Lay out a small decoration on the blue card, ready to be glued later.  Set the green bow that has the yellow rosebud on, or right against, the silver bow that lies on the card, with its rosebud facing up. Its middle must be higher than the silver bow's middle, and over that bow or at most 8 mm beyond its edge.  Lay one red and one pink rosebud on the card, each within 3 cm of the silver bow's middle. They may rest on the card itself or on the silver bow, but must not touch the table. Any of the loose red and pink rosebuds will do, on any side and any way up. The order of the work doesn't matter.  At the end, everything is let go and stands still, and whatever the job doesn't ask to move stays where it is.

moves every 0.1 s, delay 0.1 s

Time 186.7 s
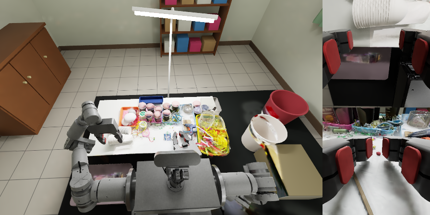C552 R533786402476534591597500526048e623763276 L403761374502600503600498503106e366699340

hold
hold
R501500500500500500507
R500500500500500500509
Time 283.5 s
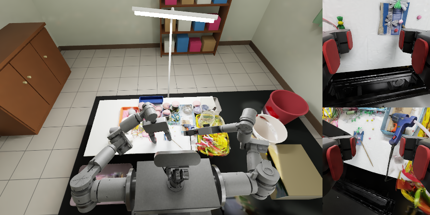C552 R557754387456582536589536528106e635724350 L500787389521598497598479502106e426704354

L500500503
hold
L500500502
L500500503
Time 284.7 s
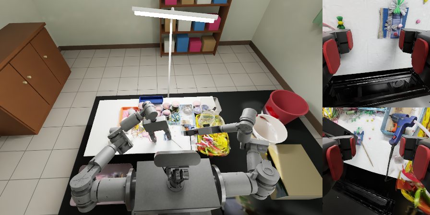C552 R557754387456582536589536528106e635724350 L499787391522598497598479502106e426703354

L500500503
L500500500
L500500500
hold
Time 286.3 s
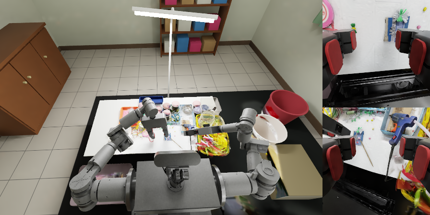C552 R557754387456582536589536528106e635724350 L493780395516599501599484499102e427696355

L495500504501500502482
L493501507502501502486
L491502508502501502515
L493501506501501502500
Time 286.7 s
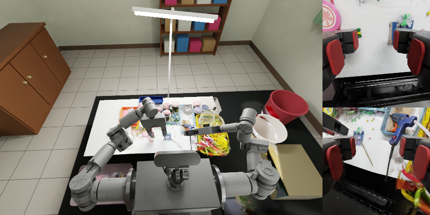C552 R557754387456582536589536528106e635724350 L491781398513599503599487498084e427695355

L494501505501501502485
L494501505501500502491
L494502505501500502520
L496501504e503504499
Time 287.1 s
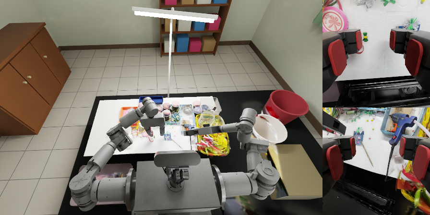C552 R557754387456582536589536528106e635724350 L487781400510599504600490498061e427695355

L496501503501501501500e503505498
L496500504501501501511
L497501502
L497501503501500501484
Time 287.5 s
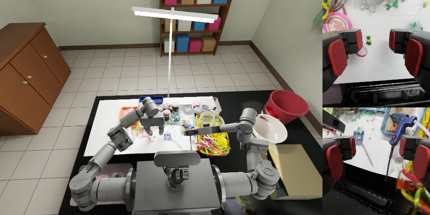C552 R557754387456582536589536528106e635724350 L486781402509600505600492496056e428695355

L497501503501500501493
L498501502500500501521
L498501502
L498500502
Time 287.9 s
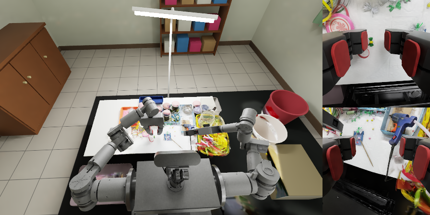C552 R557754387456582536589536528106e635724350 L484783402507600505600493497039e428695355

L498500501501500500511
L498501501
L499501501
L498501501500500501506
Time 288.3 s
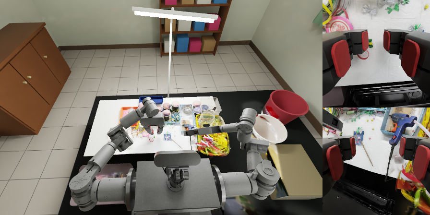C552 R557754387456582536589536528106e635724350 L484782403507599507600493496042e428695355

L498500502501500501510
L499500502
L498501501
L498501501500500501508
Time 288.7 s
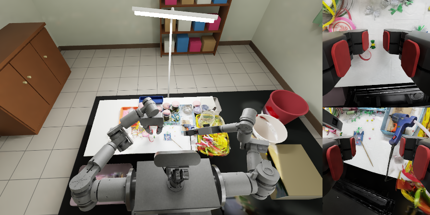C552 R557754387456582536589536528106e635724350 L483782404506600507600494496046e428696355

L498501502500500501508e505502498
L499500502
hold
L499500500500501500508
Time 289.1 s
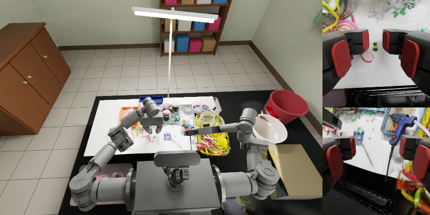C552 R557754387456582536589536528106e635724350 L482783405505600508600495496052e428696355

hold
hold
hold
L500500500500500500511
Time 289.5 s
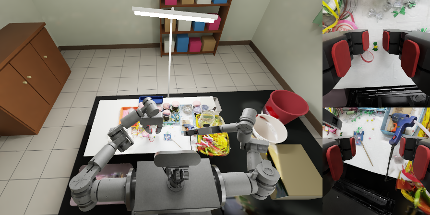C552 R557754387456582536589536528106e635724350 L482783405505600508600496495056e428696355

hold
hold
L500500500500500500506
L500500500500500500510
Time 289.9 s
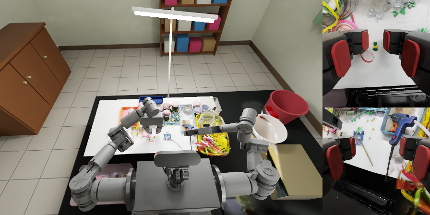C552 R557754387456582536589536528106e635724350 L482783405505600508600496495056e428696355

hold
hold
L500500500500500500508
L500500500500500500507
